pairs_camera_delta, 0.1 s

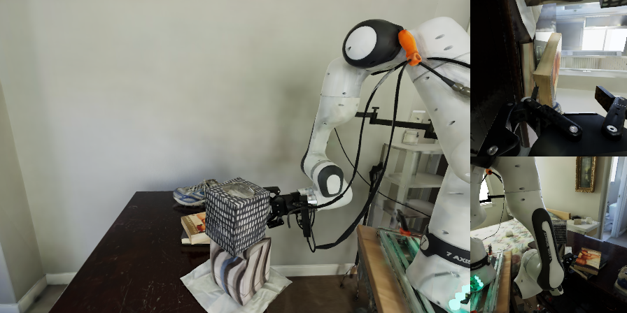R 61 193 767, -98 18 -2, -17 -94 -28, 88. Camera 477, 5 -96 -27

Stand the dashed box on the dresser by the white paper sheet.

position x=+0 y=-3 z=+0 rotation rx=+0.2 ry=+0.1 rz=-0.4 grip=+1
